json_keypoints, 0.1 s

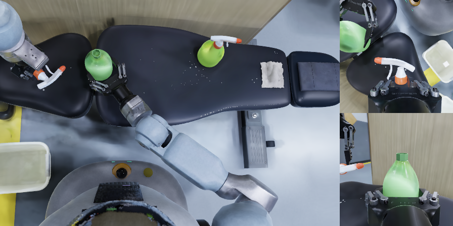R 481 73 76, 80 56 -22, 58 -82 1, 81. L 423 234 114, -1 -2 -100, -80 60 0, 30. Camera 140 0 986, 19 -17 -97, -3 -99 16
{"right": {"points": [385.3, 6.2, 102.6, 452.1, 114.6, 75.8, 510.2, 32.2, 77.0]}, "left": {"points": [424.3, 237.0, 233.9, 403.1, 249.1, 113.9, 442.9, 219.4, 114.1]}}

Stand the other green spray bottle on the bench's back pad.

{"right": {"points": [371.2, -20.7, 107.3, 455.5, 66.5, 82.8, 487.1, 15.1, 83.0]}, "left": {"points": [433.6, 230.2, 241.9, 418.3, 222.0, 122.8, 435.8, 212.3, 122.9]}}
